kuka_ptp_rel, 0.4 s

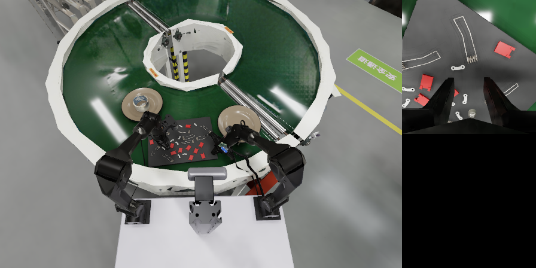R joints 29 100 -56 34 46 50, 255 -67 29, -2 44 -90, 73 62 29, 0. L joints -21 98 -70 2 64 32, 310 191 61, 6 0 -100, 80 60 5, 36. Camera -138 11 997, 46 -2 -89, -4 -100 0

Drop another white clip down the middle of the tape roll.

R: PTP_REL {A1 0.00, A2 0.12, A3 0.10, A4 0.13, A5 -0.18, A6 -0.18}
L: PTP_REL {A1 -0.15, A2 1.11, A3 -0.53, A4 -0.65, A5 1.49, A6 0.38}
L: GRIP(36.8)
